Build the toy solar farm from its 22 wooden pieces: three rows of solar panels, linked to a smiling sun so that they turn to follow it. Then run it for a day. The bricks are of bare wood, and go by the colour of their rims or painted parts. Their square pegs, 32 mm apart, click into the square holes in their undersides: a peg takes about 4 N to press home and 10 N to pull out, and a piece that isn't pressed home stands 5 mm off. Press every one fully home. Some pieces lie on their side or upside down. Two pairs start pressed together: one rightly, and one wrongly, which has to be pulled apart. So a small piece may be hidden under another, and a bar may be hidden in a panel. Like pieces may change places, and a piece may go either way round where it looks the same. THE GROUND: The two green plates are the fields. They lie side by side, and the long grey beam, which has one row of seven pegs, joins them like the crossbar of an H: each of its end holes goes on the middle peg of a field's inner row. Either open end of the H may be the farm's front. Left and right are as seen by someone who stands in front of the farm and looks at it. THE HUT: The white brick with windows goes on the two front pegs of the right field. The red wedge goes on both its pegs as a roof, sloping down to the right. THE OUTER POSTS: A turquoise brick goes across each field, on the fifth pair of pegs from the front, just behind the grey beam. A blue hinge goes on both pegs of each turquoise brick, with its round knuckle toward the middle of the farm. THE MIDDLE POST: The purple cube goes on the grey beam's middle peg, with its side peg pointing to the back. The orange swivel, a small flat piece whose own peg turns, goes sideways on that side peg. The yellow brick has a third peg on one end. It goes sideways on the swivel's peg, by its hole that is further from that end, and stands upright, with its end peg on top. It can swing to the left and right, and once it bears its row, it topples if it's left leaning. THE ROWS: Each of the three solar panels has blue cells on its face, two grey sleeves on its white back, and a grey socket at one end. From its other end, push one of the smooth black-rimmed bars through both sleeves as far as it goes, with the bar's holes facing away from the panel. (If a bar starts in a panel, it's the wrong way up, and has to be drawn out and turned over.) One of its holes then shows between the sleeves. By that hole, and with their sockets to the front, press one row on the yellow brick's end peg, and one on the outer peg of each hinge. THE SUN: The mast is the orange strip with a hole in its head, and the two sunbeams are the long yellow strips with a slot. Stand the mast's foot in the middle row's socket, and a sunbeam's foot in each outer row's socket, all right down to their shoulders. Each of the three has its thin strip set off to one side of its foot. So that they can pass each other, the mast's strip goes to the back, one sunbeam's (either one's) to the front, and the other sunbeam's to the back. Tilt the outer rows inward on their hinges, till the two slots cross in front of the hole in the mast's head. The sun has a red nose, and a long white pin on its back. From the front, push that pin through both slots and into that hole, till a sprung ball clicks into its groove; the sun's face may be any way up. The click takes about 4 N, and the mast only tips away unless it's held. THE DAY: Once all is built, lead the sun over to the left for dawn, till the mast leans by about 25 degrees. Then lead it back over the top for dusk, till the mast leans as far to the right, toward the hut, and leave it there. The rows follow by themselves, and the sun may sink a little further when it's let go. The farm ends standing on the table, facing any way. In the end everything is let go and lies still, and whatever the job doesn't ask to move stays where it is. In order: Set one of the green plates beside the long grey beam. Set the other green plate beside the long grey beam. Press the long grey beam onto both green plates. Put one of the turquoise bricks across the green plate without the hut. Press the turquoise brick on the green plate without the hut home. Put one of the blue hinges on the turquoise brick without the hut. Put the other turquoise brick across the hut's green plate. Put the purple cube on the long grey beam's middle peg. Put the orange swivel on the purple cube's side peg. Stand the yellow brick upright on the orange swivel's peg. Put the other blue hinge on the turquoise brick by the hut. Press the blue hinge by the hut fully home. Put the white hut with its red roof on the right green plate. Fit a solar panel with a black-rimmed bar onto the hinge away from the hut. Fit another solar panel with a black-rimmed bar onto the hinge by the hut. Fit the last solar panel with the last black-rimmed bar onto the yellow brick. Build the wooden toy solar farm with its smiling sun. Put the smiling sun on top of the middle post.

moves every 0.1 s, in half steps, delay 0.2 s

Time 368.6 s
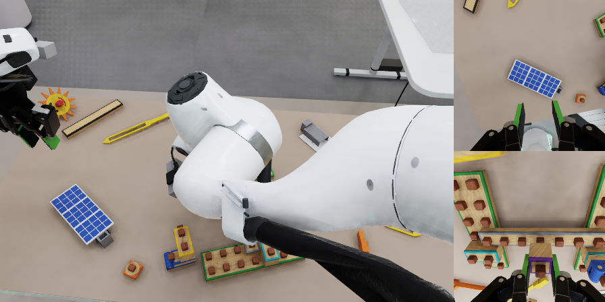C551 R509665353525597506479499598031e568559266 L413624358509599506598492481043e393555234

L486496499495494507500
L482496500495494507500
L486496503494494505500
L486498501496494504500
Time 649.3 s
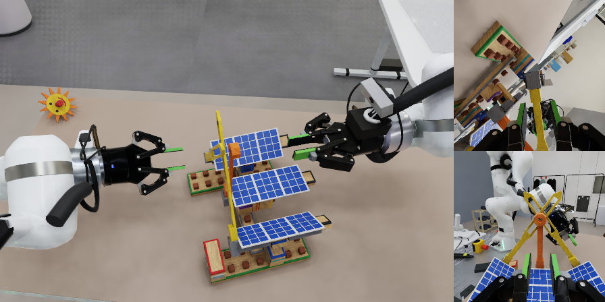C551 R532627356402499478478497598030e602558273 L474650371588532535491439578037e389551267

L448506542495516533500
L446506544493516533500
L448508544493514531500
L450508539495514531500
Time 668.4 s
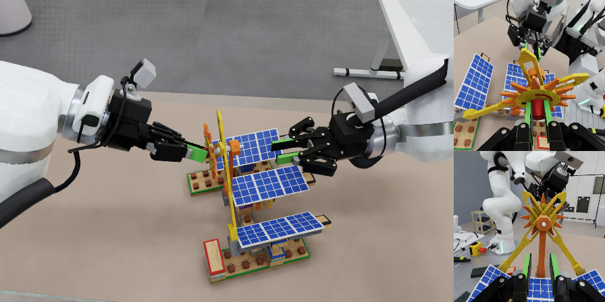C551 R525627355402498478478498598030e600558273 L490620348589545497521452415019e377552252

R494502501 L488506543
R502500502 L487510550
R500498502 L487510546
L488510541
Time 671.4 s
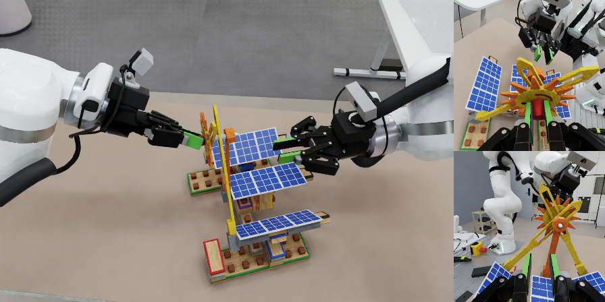C551 R525627355402498478478498598030e601558273 L488621354589545496521453414019e379551257

L509500455
L509502455
L510504457
L510504457
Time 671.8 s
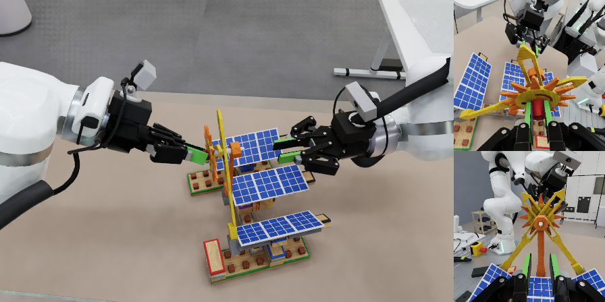C551 R525627355402498478478498598030e601558273 L490620345589545496521453414019e375552251

L510506457
L510508457
L505506473
L504506478
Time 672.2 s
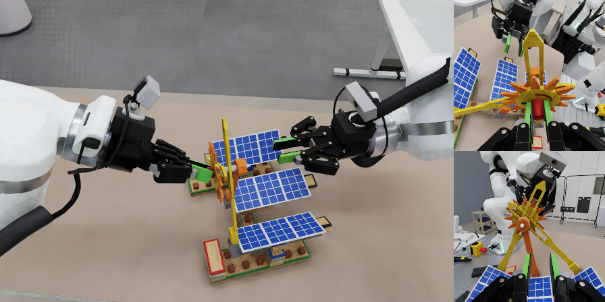C551 R525627355402498478478498598030e601558273 L493621336589546496521452414019e371554247

L504508478
L505510471
L502504484
L501502490
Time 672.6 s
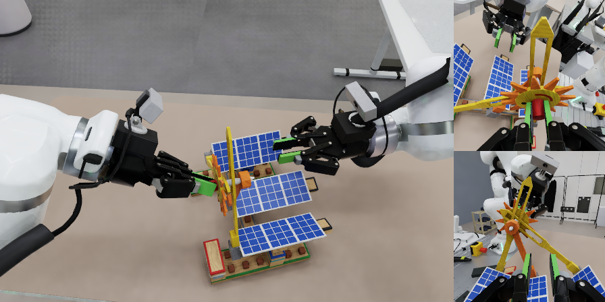C551 R525627355402498478478498598030e601558273 L494623331589546496521452415019e369554245

L503504490
L503506486
L503506486
L503506486
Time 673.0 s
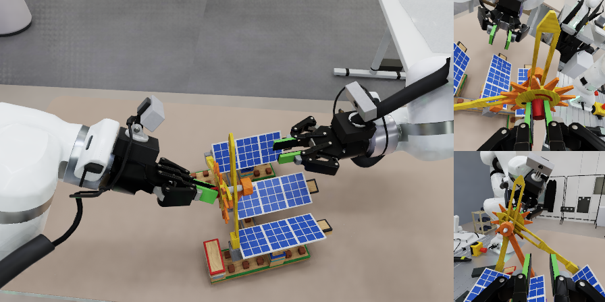C551 R525627355402498478478498598030e601558273 L495624328589546496521452415019e368555245

L503506486
L501502492
L498500496
hold
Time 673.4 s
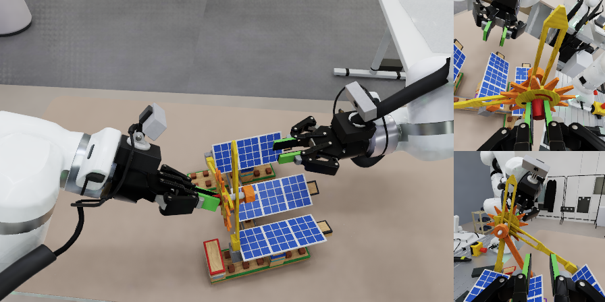C551 R525627355402498478478498598030e601558273 L495625325589546496521452415019e367555244

hold
hold
L498500500500498500517
L500500500500498500517
L500500500500500500517
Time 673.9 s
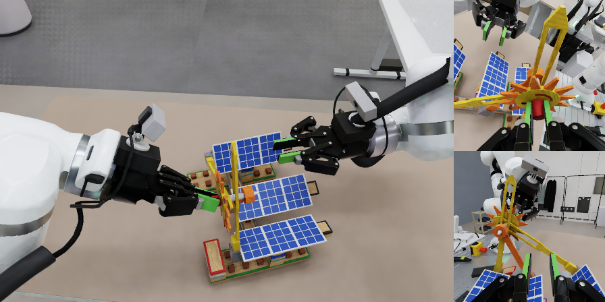C551 R525627355402498478478498598030e601558273 L495625325589546497521452415019e367555244

L500500500500500500510
L494498501
L490494501
L476488500
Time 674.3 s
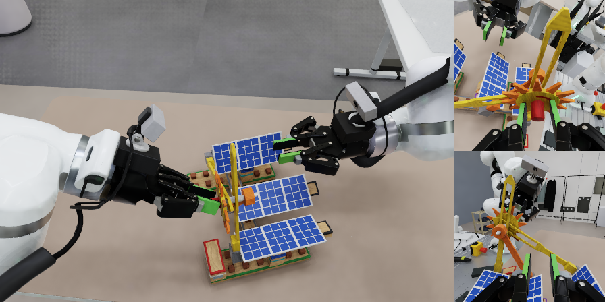C551 R525627355402498478478498598030e601558273 L495625325589545497522453415036e366556243

L466484499
L456480500
L456482500
L462484500
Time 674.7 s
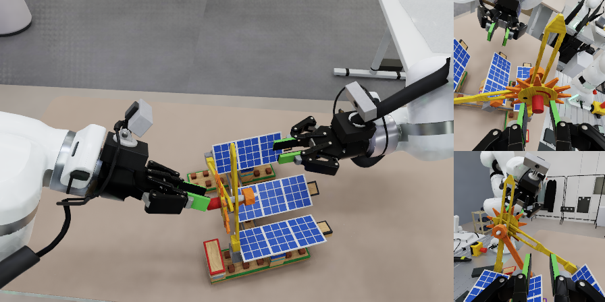C551 R525627355402498478478498598030e601558273 L490622326589545498522453415035e363558240

L480492498
L484494500
L482494500
L478490500
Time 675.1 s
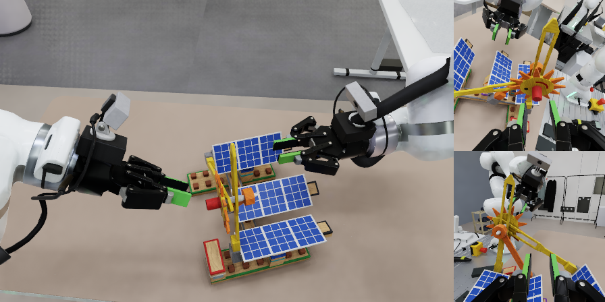C551 R525627355402498478478498598030e601558273 L484619326589545497522453415035e359561234

L482492498
L486496499
L486494499
L486494499
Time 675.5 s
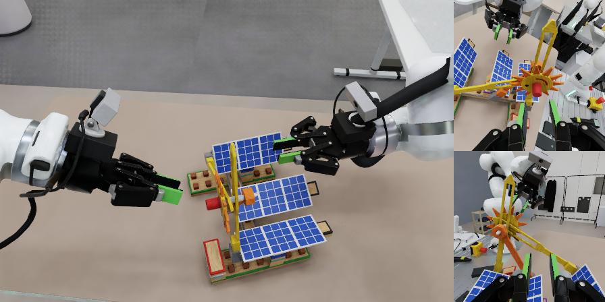C551 R525627355402498478478498598030e601558273 L480617326589545497522453415035e357563232

L486494499
L492498501
hold
hold
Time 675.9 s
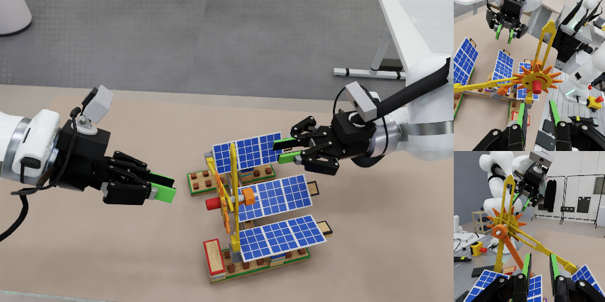C551 R525627355402498478478498598030e601558273 L478616326589545497522453415035e356564230

hold
hold
hold
hold
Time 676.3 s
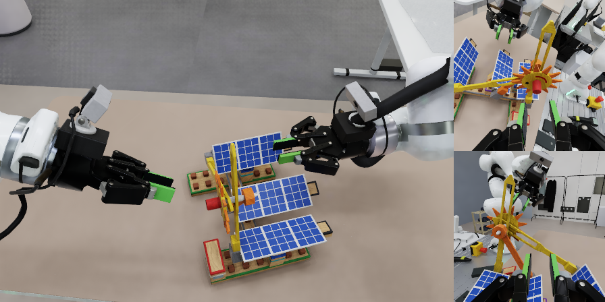C551 R525627355402498478478498598030e601558273 L478616326589545497522453415035e356564230

hold
hold
hold
hold
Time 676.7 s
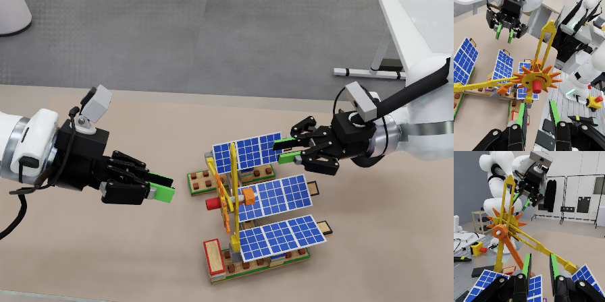C551 R525627355402498478478498598030e601558273 L478616326589545497522453415035e356564230

hold
hold
hold
hold
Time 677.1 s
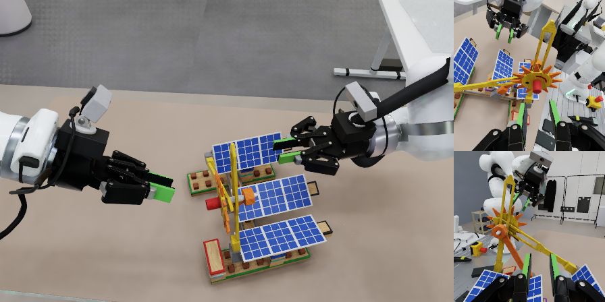C551 R525627355402498478478498598030e601558273 L478616326589545497522452415035e356564230

done
